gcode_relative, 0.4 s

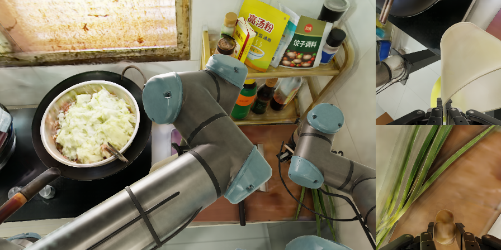R 414 -388 73, 4 -7 -100, -41 91 -8, 34. L 282 -22 286, -47 29 -84, 41 -76 -50, 6. Camera 134 -28 911, 45 -2 -90, -5 -100 0

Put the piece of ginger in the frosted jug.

T1 G91 G1 X0.2 Y4.9 Z9.2 A0.0 B0.0 C0.0 S0.3
T2 G91 G1 X-0.4 Y-0.3 Z-0.2 A4.6 B0.3 C-2.2 S0.0
